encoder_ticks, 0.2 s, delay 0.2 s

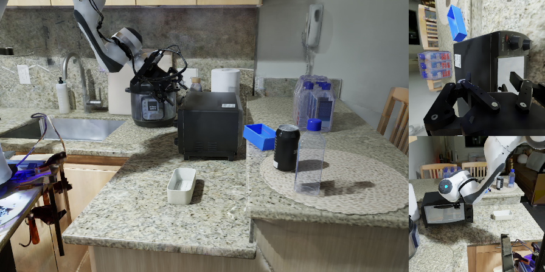R joints 27 28 20 -110 -81 124 29, 575 369 229, 71 -33 -62, -61 13 -78, 78. Camera 516 -901 512, 12 94 -33, 99 -12 0
2352,2367,2278,792,1122,3462,2378,78

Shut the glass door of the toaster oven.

2366,2219,2321,695,1214,3423,2333,86
